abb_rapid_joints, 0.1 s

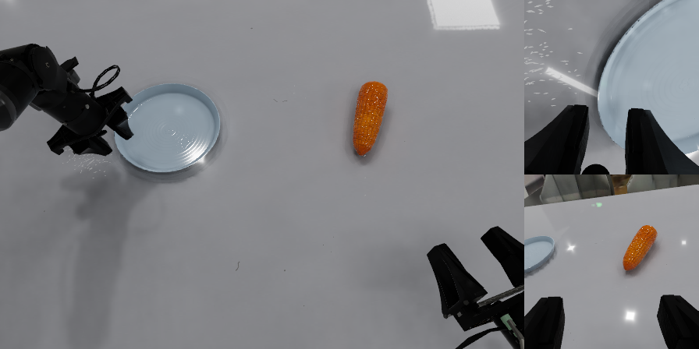R joints 17 42 -7 -3 -18 22, 230 -235 187, 92 36 -17, 31 -91 -28, 71. L joints 1 126 -102 -13 61 -31, 475 264 57, 12 -21 -97, 54 -81 24, 26. Camera 82 19 694, 45 -1 -89, -2 -100 0
T_ROB_R: MoveAbsJ [16.9,41.6,-6.6,-2.8,-17.8,21.5], vmax, fine, tool0;
T_ROB_R: g_MoveTo 71.1;
T_ROB_L: MoveAbsJ [0.8,125.7,-102.4,-12.7,60.9,-31.0], vmax, fine, tool0;
T_ROB_L: g_MoveTo 26.1;

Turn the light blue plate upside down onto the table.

T_ROB_R: g_MoveTo 69.9;
T_ROB_L: MoveAbsJ [0.9,126.7,-102.3,-12.8,60.1,-31.1], vmax, fine, tool0;
T_ROB_L: g_MoveTo 26.8;
